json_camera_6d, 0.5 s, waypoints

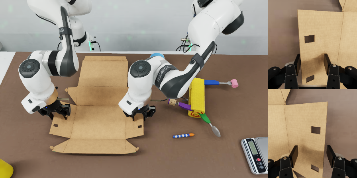R -344 130 965, 0 59 81, -100 -1 1, 62. L 23 135 963, 0 59 81, -100 -1 1, 49. Camera 896, 0 -59 -81
{"right": {"position": [-0.344, 0.130, 0.965], "rotation": [-0.011, 0.808, -0.589, -1.000, -0.007, 0.008], "gripper": 0.062}, "left": {"position": [0.023, 0.135, 0.963], "rotation": [-0.017, 0.805, -0.592, -1.000, -0.011, 0.012], "gripper": 0.049}}

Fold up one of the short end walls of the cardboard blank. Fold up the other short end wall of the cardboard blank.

{"right": {"position": [-0.333, 0.125, 0.958], "rotation": [-0.011, 0.808, -0.589, -1.000, -0.007, 0.008], "gripper": 0.042}, "left": {"position": [0.013, 0.130, 0.957], "rotation": [-0.018, 0.809, -0.588, -1.000, -0.016, 0.009], "gripper": 0.043}}
